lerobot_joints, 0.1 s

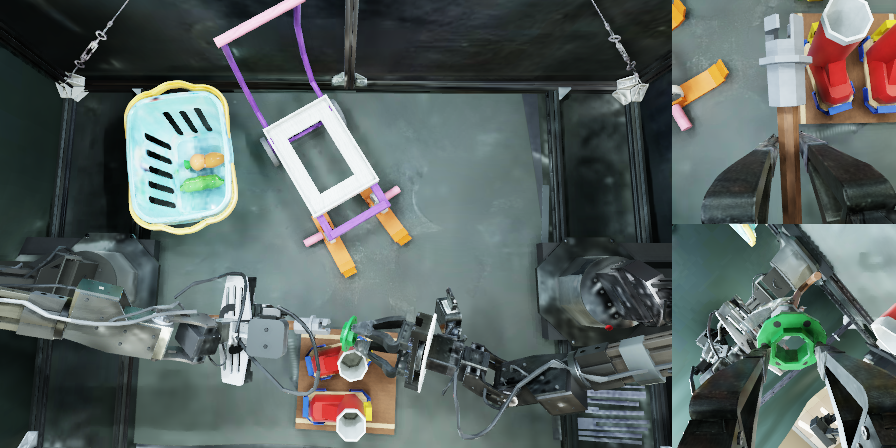R joints 27 0 44 66 -48 87, -74 -21 196, 27 92 -27, -67 -3 -74, 32. L joints -14 -15 41 17 29 -27, -59 108 171, 0 -60 -80, -100 0 0, 12. Camera 3 7 866, 15 2 -99, 1 -100 -1
{"right_j1.pos": 27.0, "right_j2.pos": 0.2, "right_j3.pos": 44.2, "right_j4.pos": 65.9, "right_j5.pos": -47.7, "right_j6.pos": 87.3, "right_grip.pos": 55, "left_j1.pos": -13.5, "left_j2.pos": -15.4, "left_j3.pos": 40.9, "left_j4.pos": 17.5, "left_j5.pos": 28.8, "left_j6.pos": -26.7, "left_grip.pos": 20}

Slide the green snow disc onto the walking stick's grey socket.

{"right_j1.pos": 26.4, "right_j2.pos": 0.3, "right_j3.pos": 43.5, "right_j4.pos": 65.1, "right_j5.pos": -48.3, "right_j6.pos": 87.5, "right_grip.pos": 0, "left_j1.pos": -13.5, "left_j2.pos": -15.4, "left_j3.pos": 40.9, "left_j4.pos": 17.5, "left_j5.pos": 28.8, "left_j6.pos": -26.7, "left_grip.pos": 0}
